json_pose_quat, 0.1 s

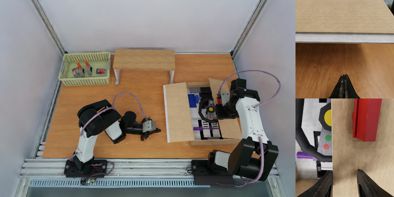R 215 -348 135, 13 1 -99, 4 -100 -1, 29. L 177 -49 39, 2 -96 -28, -100 -2 1, 0. Camera -167 3 961, 50 0 -86, 0 -100 0
{"right": {"position": [0.215, -0.348, 0.135], "rotation": [0.006, -0.998, -0.021, -0.065], "gripper": 0.029}, "left": {"position": [0.177, -0.049, 0.039], "rotation": [0.421, 0.575, -0.558, 0.425], "gripper": 0.000}}

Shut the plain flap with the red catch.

{"right": {"position": [0.207, -0.350, 0.114], "rotation": [0.002, -1.000, -0.013, -0.026], "gripper": 0.026}}
